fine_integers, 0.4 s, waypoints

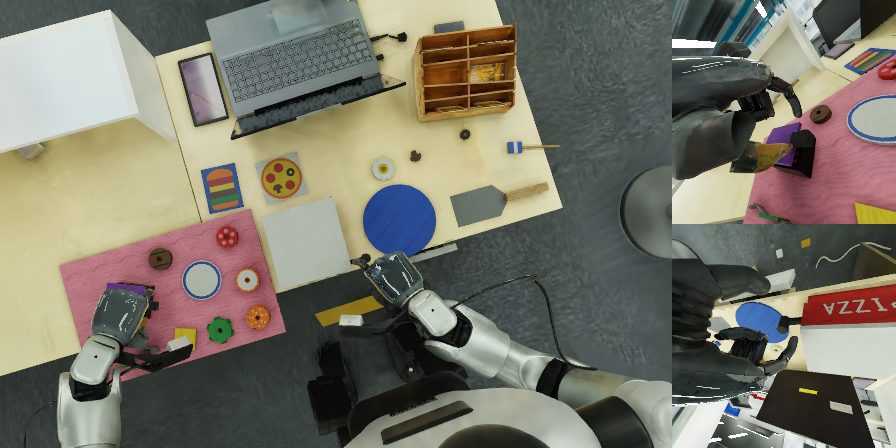R 281 -3 92, 18 29 -94, 94 22 25, 68, tips 23 95 132, 19 169 137, 2 107 74, -20 110 78, -39 109 74. L 382 454 96, 8 15 -98, -90 44 -1, 44, tips 55 -106 118, 61 -157 129, 28 -105 68, 7 -114 72, -12 -119 68. Camera 348 44 1263, 6 -2 -100, -34 -94 0
28063,-278,9199,-18591,-24249,-5378,6772,2348,9527,13231,1874,16899,13715,199,10714,7418,-1953,11014,7767,-3949,10873,7428,38157,45361,9603,-15778,25368,1277,4445,5524,-10618,11833,6104,-15729,12946,2840,-10511,6752,729,-11415,7203,-1238,-11935,6808

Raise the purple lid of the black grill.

27961,-487,9808,-18584,-24235,-5445,7307,2358,9575,13214,1874,16898,13715,199,10714,7417,-1952,11015,7766,-3949,10873,7427,38157,45360,9603,-15778,25367,1278,4212,5523,-10596,11845,6114,-15763,12944,2840,-10512,6752,729,-11415,7203,-1238,-11935,6808
